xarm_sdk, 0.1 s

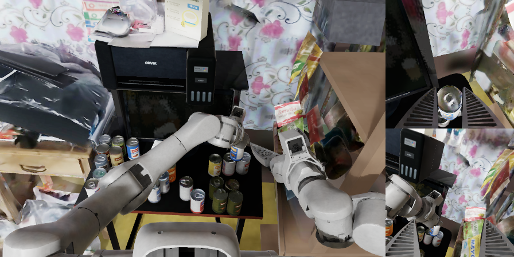R 434 -237 436, 93 5 -36, 16 -94 29, 119. L 691 -196 186, 64 -29 -71, -41 -91 0, 47. Camera -180 -1 1040, 73 -1 -68, 0 -100 2
right.set_servo_cartesian([433.6, -237.2, 435.9, 140.9, -62.4, 45.6])
right.set_gripper_position(843)
left.set_servo_cartesian([690.6, -195.7, 186.1, 179.7, -44.4, -24.1])
left.set_gripper_position(336)

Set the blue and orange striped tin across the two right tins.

left.set_servo_cartesian([693.2, -196.6, 191.1, 179.6, -44.9, -24.0])
left.set_gripper_position(287)
